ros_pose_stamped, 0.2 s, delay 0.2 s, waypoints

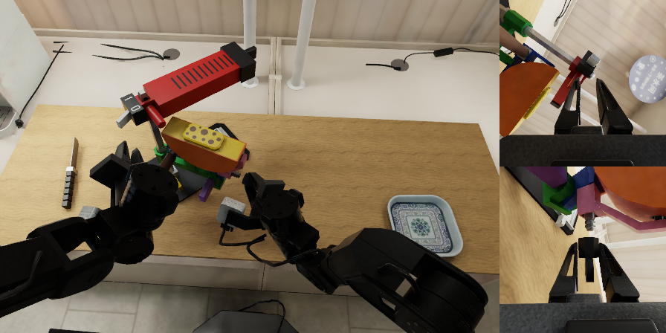R 382 17 165, 83 46 -32, 46 -22 86, 24. L 337 216 323, 90 35 -26, 3 55 84, 19. Camera 40 -6 774, 53 4 -85, 7 -100 0
right_pose: {position: {x: 0.3820, y: 0.0171, z: 0.1645}, orientation: {x: 0.553, y: 0.596, z: 0.554, w: 0.181}}
right_gripper: {position: 0.0237}
left_pose: {position: {x: 0.3369, y: 0.2158, z: 0.3225}, orientation: {x: 0.263, y: 0.749, z: 0.396, w: 0.461}}
left_gripper: {position: 0.0185}

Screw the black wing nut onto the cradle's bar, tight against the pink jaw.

right_pose: {position: {x: 0.3811, y: 0.0100, z: 0.1653}, orientation: {x: 0.552, y: 0.595, z: 0.554, w: 0.185}}
right_gripper: {position: 0.0134}
left_pose: {position: {x: 0.3365, y: 0.2165, z: 0.3229}, orientation: {x: 0.264, y: 0.749, z: 0.396, w: 0.461}}
left_gripper: {position: 0.0188}
